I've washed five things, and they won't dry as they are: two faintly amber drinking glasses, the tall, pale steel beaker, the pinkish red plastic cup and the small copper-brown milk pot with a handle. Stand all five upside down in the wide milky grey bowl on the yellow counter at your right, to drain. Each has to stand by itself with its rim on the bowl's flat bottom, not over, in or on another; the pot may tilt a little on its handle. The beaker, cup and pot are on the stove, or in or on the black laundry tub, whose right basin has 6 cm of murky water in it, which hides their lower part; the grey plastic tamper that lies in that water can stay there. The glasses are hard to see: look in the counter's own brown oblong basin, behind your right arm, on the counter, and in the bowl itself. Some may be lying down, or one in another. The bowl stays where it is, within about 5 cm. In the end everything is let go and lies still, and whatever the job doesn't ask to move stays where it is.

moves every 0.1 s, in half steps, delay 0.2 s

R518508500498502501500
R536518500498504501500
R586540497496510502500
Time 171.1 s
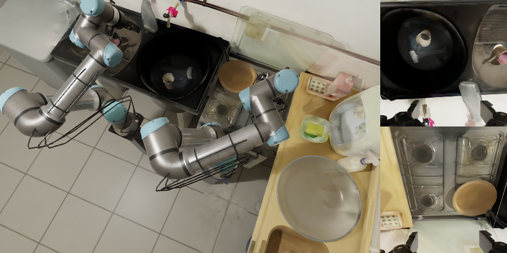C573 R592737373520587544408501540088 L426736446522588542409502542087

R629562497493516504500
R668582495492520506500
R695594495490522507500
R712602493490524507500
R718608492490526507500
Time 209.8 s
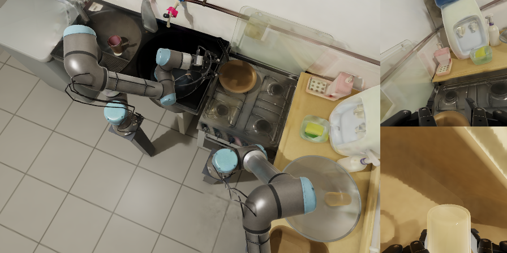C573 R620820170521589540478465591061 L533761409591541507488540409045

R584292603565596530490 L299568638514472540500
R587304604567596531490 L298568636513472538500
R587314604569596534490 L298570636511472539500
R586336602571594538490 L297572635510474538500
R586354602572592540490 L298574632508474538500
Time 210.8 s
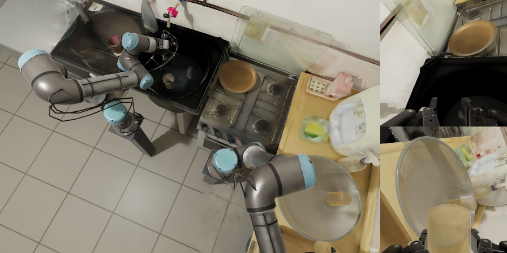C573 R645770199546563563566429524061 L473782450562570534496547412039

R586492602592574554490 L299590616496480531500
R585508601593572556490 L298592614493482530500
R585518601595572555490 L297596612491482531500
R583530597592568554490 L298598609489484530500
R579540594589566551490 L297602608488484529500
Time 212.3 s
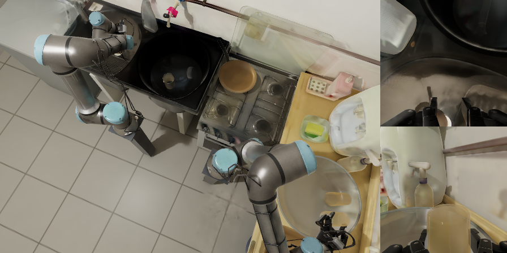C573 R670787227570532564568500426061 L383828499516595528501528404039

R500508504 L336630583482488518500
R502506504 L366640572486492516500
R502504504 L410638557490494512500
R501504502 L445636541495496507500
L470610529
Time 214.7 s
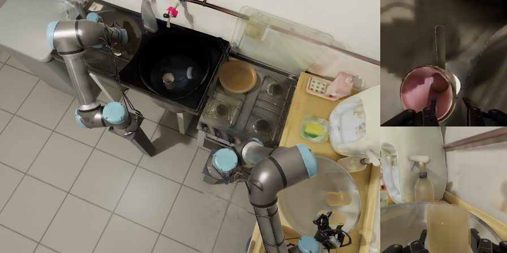C573 R670795228569532564568501426061 L355863516503599515506515401039

R498540501 L510520502489502501500
R498528501 L507514501494500501500
R498518501 L504508500
R498510501501500502527 L504504500
R498506501501500502527 L504502500
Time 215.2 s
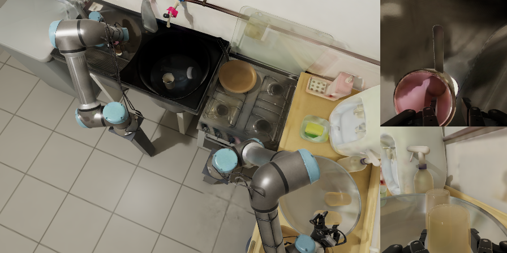C573 R670801228569533564568501426061 L356866516502599510505510401039

R498504501501500502527
R498504501500500500527
R500504500500500500527
R500502500500500500511
hold
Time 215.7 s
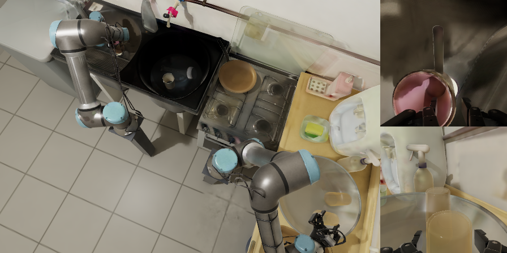C573 R670802228569533564568502426088 L357866516502600509505509401039

hold
hold
R496486497 L497500499500500500461
R493472495 L497500499500500500461
R483434484 L497500499500500500461
R476398474
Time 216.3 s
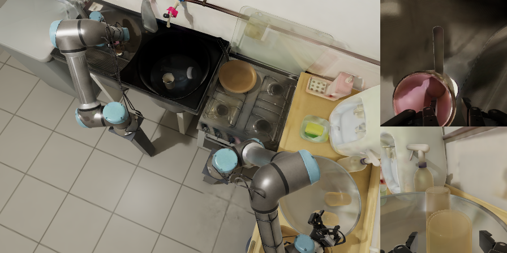C573 R670802228569533564568502426088 L357866516502600509505509401039

R459368481 L497500499500500500470
R445348490 L497500499500500500485
R426340517 L498500501
R408338544 L498502501
R406352557 L498496501
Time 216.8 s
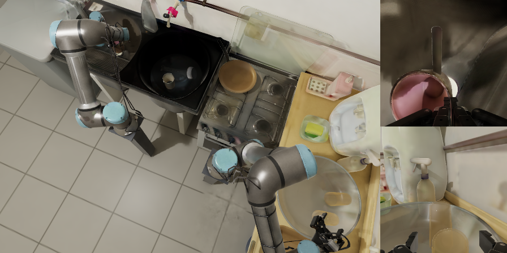C573 R664785225569533564568502426088 L357866516502600509505509401004

R407368565 L498490501
R425398556 L499476503
R443424547 L499462503
R463452532 L500458504
R479470520 L501458506
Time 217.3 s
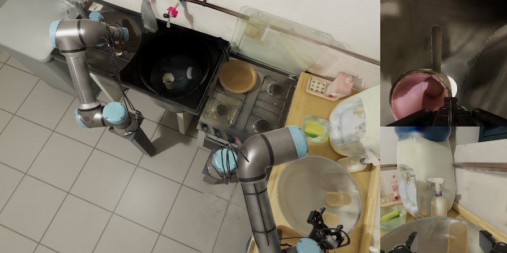C573 R652767232569533564568502426088 L356866516502600509505509401004

R488484511 L500468504
R494490505 L500478504
R497494504 L500484504
R499496503 L500488504
L500490504
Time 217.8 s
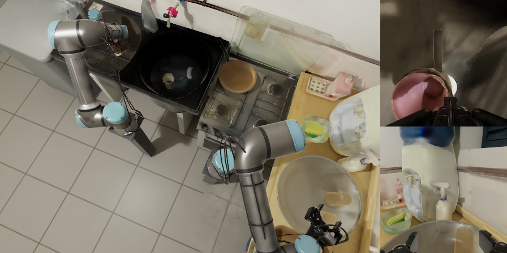C573 R648762235569533564568502426088 L356862516502600509505509401004

L500492504
L502494504
L501496502
hold
hold
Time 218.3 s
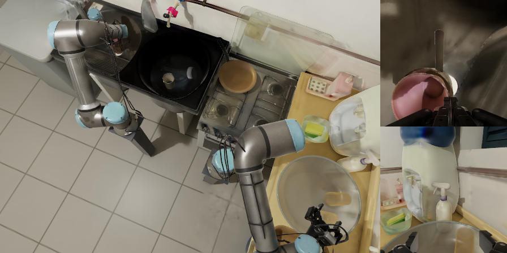C573 R648762236569533564568502426088 L356860517502600509505509401004

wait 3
R490498516497498504500 L500492500
R480494535497496508500 L500482500
R454482582491490518500 L499458503
R430472623488484529500 L499434503
R409462661485480537500 L498414505
